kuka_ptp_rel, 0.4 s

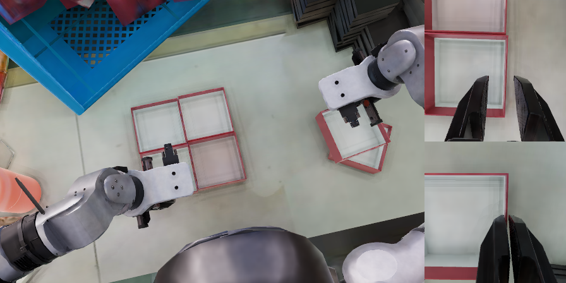R joints -53 -79 49 10 14 0 80, 258 -239 89, -4 27 -96, 99 15 0, 2. L joints -54 68 -52 -46 -42 65 -35, 177 70 61, 0 -43 -90, -100 -1 1, 21. Camera 105 16 708, 22 -5 -98, -21 -98 0

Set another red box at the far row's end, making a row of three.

R: PTP_REL {A1 -10.39, A2 13.11, A3 4.71, A4 2.65, A5 -3.97, A6 14.30, A7 0.30}
R: GRIP(0.0)
L: PTP_REL {A1 0.96, A2 12.42, A3 2.20, A4 3.54, A5 2.95, A6 -12.89, A7 -10.99}
L: GRIP(21.8)
